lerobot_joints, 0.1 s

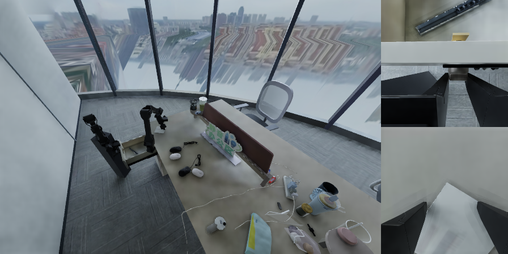R joints 11 103 60 -41 10 56, 322 -277 15, 12 -15 -98, -72 -69 2, 64. L joints -118 126 24 16 -23 -75, -34 102 -142, 31 -24 -92, -66 -75 -3, 18. Camera -640 -915 991, 72 23 -66, 31 -95 0
{"right_j1.pos": 10.7, "right_j2.pos": 103.5, "right_j3.pos": 59.8, "right_j4.pos": -40.8, "right_j5.pos": 9.6, "right_j6.pos": 56.3, "right_grip.pos": 75, "left_j1.pos": -117.6, "left_j2.pos": 125.5, "left_j3.pos": 23.8, "left_j4.pos": 16.1, "left_j5.pos": -23.1, "left_j6.pos": -74.9, "left_grip.pos": 21}

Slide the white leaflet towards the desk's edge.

{"right_j1.pos": 15.0, "right_j2.pos": 100.8, "right_j3.pos": 56.7, "right_j4.pos": -41.1, "right_j5.pos": 9.6, "right_j6.pos": 60.7, "right_grip.pos": 75, "left_j1.pos": -117.6, "left_j2.pos": 125.5, "left_j3.pos": 23.8, "left_j4.pos": 16.1, "left_j5.pos": -23.1, "left_j6.pos": -74.9, "left_grip.pos": 15}
